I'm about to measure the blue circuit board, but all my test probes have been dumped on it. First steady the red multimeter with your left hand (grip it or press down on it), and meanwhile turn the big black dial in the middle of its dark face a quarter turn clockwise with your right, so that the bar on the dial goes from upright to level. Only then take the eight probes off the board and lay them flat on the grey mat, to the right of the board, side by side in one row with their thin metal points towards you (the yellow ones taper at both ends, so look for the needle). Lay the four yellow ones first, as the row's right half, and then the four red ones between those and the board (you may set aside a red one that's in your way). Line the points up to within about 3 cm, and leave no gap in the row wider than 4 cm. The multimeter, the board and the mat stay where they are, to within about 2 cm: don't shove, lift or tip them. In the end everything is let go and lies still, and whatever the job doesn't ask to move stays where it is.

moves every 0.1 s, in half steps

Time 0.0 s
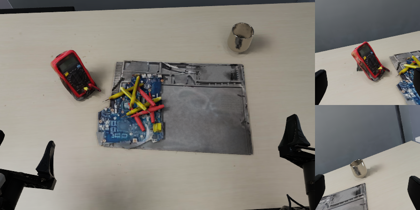C562 R582626303514504599592535485097 L436631296514510598598511485098

R499482514486498495500 L512490509488506507500
R499464528470496489500 L521480517473510517500
R486454543463486484500 L533472529463516522500
R474456555463478480500 L536472538461518524500
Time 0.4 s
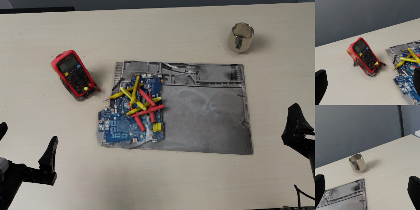C562 R581621307511518598594530484097 L439627299518524595596516478098

R457472560465470480500 L536478550461520524500
R449480562467466480500 L533480558459522524500
R441488561471464481500 L529484569461524522500
R437494559475464481500 L529486577461528516500
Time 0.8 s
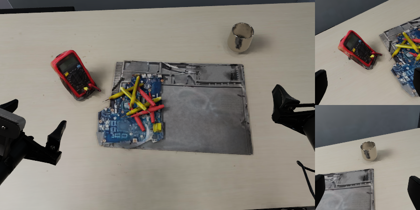C562 R573617318497535594598519496097 L443624309521548585591523465098

R433500555477464483500 L526490581465530510500
R430502553479466485500 L522496583468528509500
R426508547481466485500 L512504585472524507500
R424510545483466487500 L506508584474522503500
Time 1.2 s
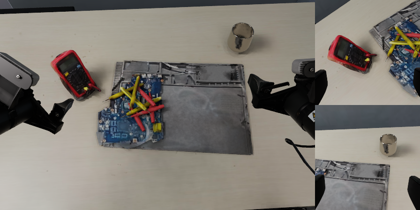C562 R562618326482547587598513513097 L445623322529564572583521448098

R424514539485466485500 L500514584478522501500
R422516537485466485500 L496516582480522499500
R419518530487466487500 L490520582482522495500
R417522528487466487500 L486522579484522493500
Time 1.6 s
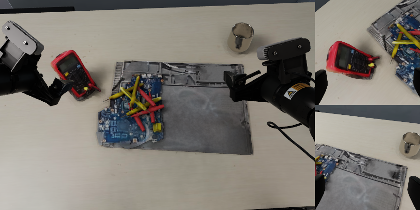C562 R549621332471555578595508530097 L444627337536572560576514437098

R415524522487468487500 L483526577486522491500
R415526518489468487500 L479528573488522491500
R417530514489468487500 L473532571490520490500
R417528510491468488500 L471534569493520488500
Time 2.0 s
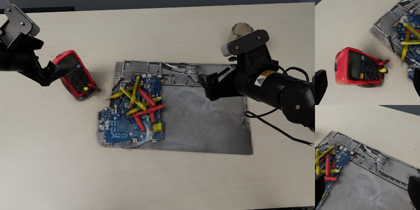C562 R536626336462563568589505545097 L439632349544574551570507429098

R416530504491470488500 L465536564497520486500
R416532500491470488500 L463536560499518486500
R418532496491470488500 L478524537499514488500
R420534494493470488500 L493508518498508492500
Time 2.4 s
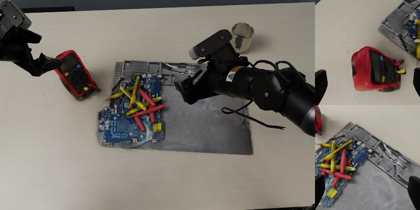C562 R523631336456569557581503558097 L432638358551572546565503424098

R444522495494478492500 L504498504500506494500
R450522494496482492500 L506496500
R450520492496482494500 L506496500
R448522490496482494500 L504498502
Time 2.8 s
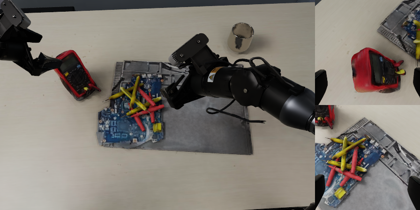C562 R515635336454572552576502565097 L433638358552572546564503423098

R464516492496486494500
R470512493498488496500
R472510493498490496500
R472512493498488496500
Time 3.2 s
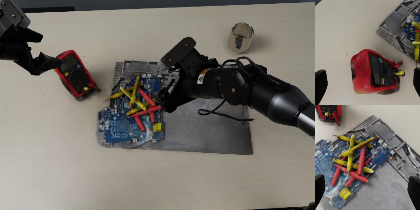C562 R510638334452574547572502570097 L433638359554571545563501422098

R474510493498490496500
R478508493498490496500
R478508493498492498500
R478508493498492498500
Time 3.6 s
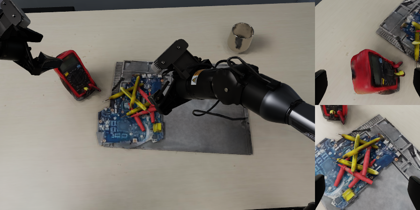C562 R507639334452575545569502572097 L433638359554571545563502422098

R480508493498492498500
R484504495500494498500
R490502496
R492500498
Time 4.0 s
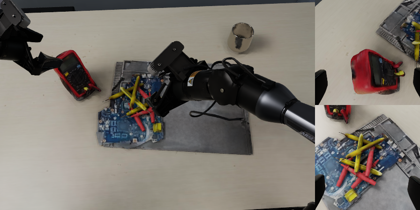C562 R506640333451576543568502573097 L433638359554571545563502422098

R494500498
R494500498
R494500500
R496500500
hold
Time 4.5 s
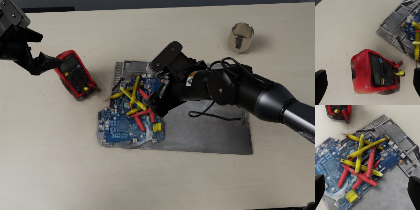C562 R505640333451576543567502574097 L433638359554571545563502422098

hold
hold
R475504517502500500460 L502506500500502500460
R450506534502500500460 L502514502500504500460
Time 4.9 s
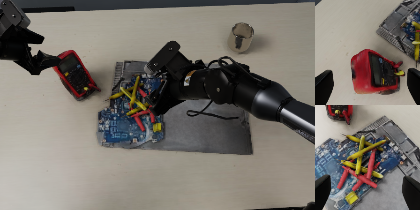C562 R503641334451576543567501575074 L433638359554571545563502422074

R436508543504502502460 L504518504500506500460
R430508545506506504468 L504522504500508500460
R426510545506506506481 L506522504500508500461
R426510543506506508494 L506520504500508500478
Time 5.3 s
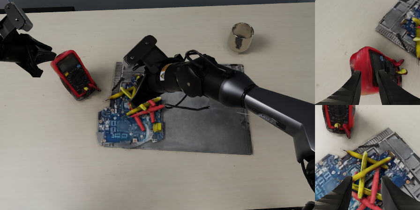C562 R491643341451575545567500574033 L433642360556571543560501420017

R424512539506504508500 L508518504500508500493
R422514535508504510500 L508516504500508500500
R422514533508502510500 L510516502500508500500
R421516528508502510500 L510512502500508500500
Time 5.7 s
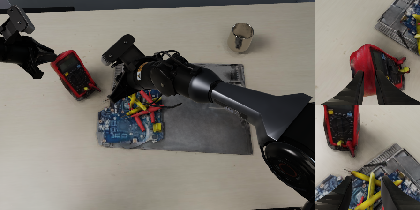C562 R480647346449572547568501573033 L433644360557571541558501419013

R419516524506502510500 L510512502500506500500
R419516520505502512500 L508510502
R425516515505500512500 L508516500500508500500
R435514511506500510500 L508522500500508500500
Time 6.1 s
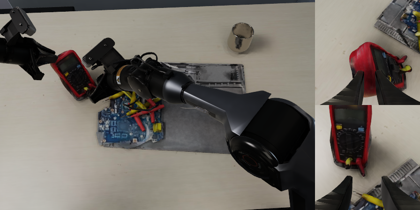C562 R465653348446569548568502574033 L433647361558571540556501417013

R446512508504500510500 L508524498500508500500
R466502506504500508500 L510516498500506500500
R472500505504500508500 L508518494
R474498505504500506500 L506522492
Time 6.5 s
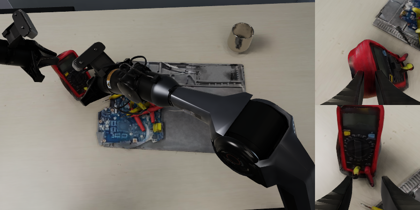C562 R459655349444567548567503574033 L433649361559571539553502415013

R472498503504500506500 L504526490
R476500503502500506500 L502526494
R480498503502500506500 L502524494
R480496503502500506500 L500530492
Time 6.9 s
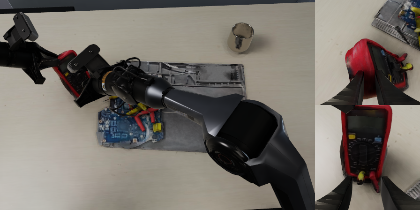C562 R456657349443567548567503574033 L433650361560570539553503415013

R480496503502500506500 L500532490
R480496501502500506500 L498536490
R486494501504500506500 L501536488494500504500
R492492502504500506500 L501536488494500504500
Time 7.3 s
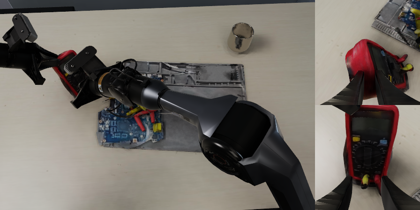C562 R454658349442566548566504575033 L433650361561569540553503415013

R496490504 L501536488492500504500
R498492504 L501534488492500504500
R500494502 L501534488492500504500
R500494502 L501534488492500504500
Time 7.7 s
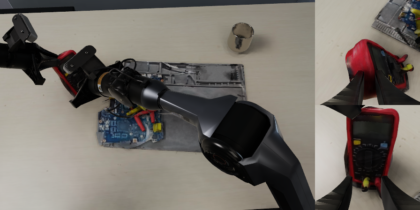C562 R453657349441565549566504575033 L433650361561568540553503415013

R500496502 L501534488492500504500
L501534488492500504500
L499536488492500504500
R485512515504500502500 L499534488492500504500
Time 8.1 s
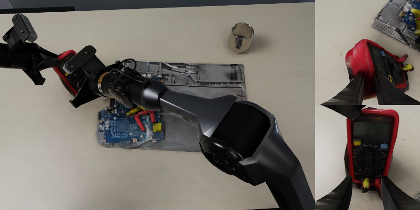C562 R453657349441564549566504575033 L433650361561568540553503415013

R473524527510500504500 L501536488492500504500
R471524529510500504500 L501536488492500504500
R473524527508500504500 L501534488492500504500
R473518523506500504500 L501534488492500504500
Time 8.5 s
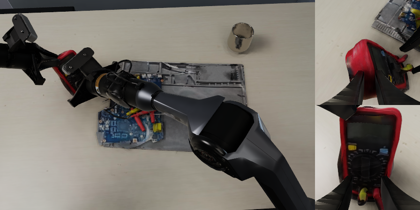C562 R449662353440561552567503574033 L433650361561568540553503415013

R475510519506500504500 L501534488492500504500
R479510517 L501536488492500504500
R481508515 L501534488492500504500
R483506511 L499534488492500504500
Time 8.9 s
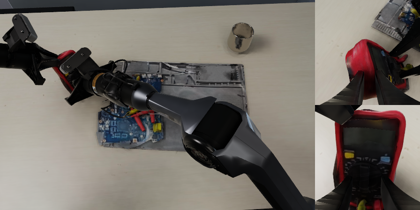C562 R446664356439559553567503574033 L433650361561568540553503415013

R488504507 L501534488492500504500
R492506506 L501536488492500504500
R494504504 L501536488492500504500
R496504502498500500500 L499534488492500504500
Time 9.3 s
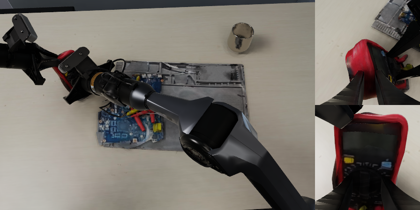C562 R445665357439558553567503574033 L433650361561568540553503415013

R498504500498502500491 L501534488492500504500
R498504500498502502491 L501536488492500504500
R498504500496502502480 L501534488492500504500
R498502500498502502484 L501536488492500504500
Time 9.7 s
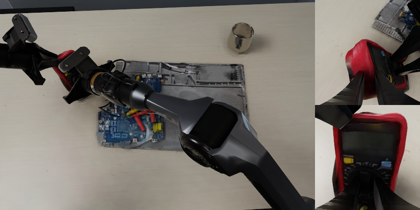C562 R445665357439558553568504574016 L433650361561568541553503415013

R500502500496502502493 L501536488492500504500
R500500500496504502500 L501536488492500504500
R500500500488512509500 L501534488492500504500
R500500500477520519500 L501534488490500504500
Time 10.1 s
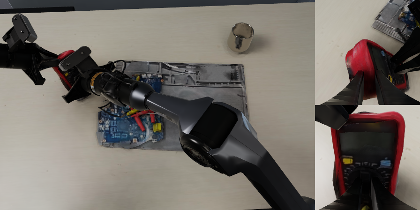C562 R445665357439559553570510570010 L433650361561568541553503415013

R500500500473524523500 L501536488490500504500
R500498500471524525500 L501534488492500504500
R500500500469526527500 L499534488492500506500
R500498500469526527500 L499536488492500506500
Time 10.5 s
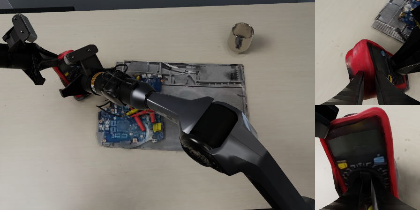C562 R445665357439559553577529557010 L433650361561568541553503415013

R500498500469528527500 L501534488490500504500
R500498500469528527500 L501534488492500504500
R500498500469528527500 L501534488492500504500
R500496500471526525500 L499536488492500506500
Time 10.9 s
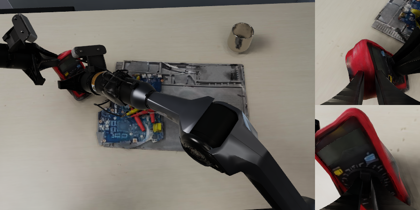C562 R445665357439559553579548538010 L433650361561568541553503415013

R500496502473526525500 L501536488490500504500
R502496502471526527500 L501534488490500504500
R502496502471526527500 L501534488490500504500
R502496502473524525500 L501534488492500506500
